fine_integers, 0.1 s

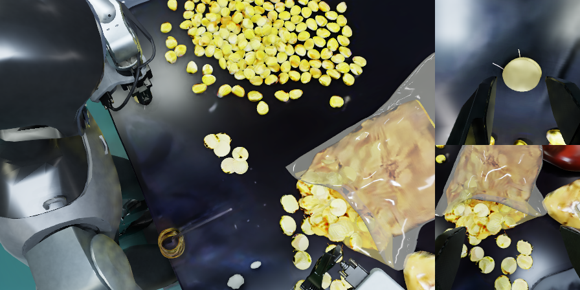R 312 -269 182, 74 32 -59, 40 -92 0, 82. L 120 194 24, 0 -1 -100, -13 99 -1, 42. Camera 134 -186 704, 12 30 -95, 92 -38 0
31163,-26880,18212,-25945,-5383,-13083,8180,11982,19447,2430,1994,-31298,158,4232

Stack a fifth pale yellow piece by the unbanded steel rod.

31164,-26879,18223,-25945,-5388,-13087,8180,12126,19250,3697,2206,-31320,155,4173
